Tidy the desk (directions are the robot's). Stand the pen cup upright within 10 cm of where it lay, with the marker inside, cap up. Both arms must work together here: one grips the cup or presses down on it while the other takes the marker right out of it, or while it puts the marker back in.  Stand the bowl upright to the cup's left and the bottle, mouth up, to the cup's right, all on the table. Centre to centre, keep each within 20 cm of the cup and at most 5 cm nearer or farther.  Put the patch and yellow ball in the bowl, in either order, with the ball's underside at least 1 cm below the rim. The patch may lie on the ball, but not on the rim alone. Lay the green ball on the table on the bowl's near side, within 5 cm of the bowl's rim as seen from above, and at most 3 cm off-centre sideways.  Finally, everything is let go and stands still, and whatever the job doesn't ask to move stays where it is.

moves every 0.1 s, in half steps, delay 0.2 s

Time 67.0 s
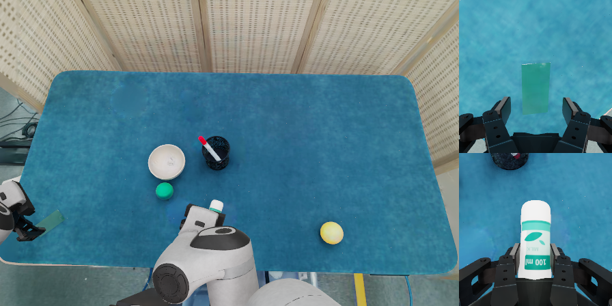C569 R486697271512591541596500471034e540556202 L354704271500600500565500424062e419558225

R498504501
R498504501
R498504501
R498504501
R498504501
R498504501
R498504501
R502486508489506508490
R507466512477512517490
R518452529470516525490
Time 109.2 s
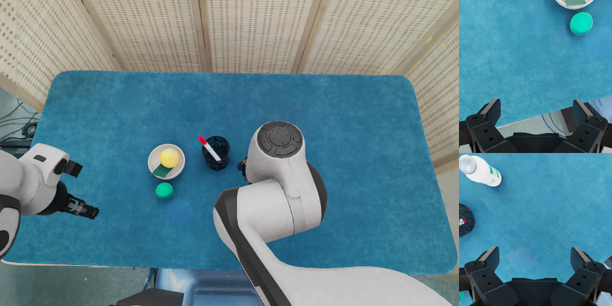C569 R519676289500600500569500428085e548553192 L408662276500600500594500466085e409564161

hold
hold
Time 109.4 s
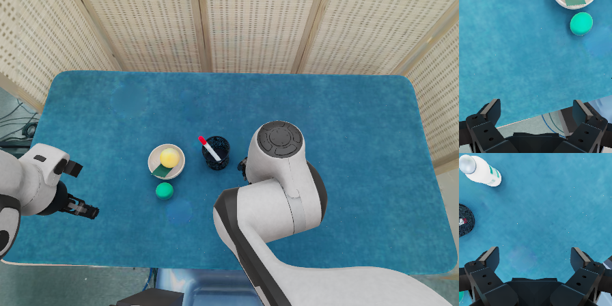C569 R519676289500600500569500428085e548553192 L408662276500600500594500466085e409564161

done
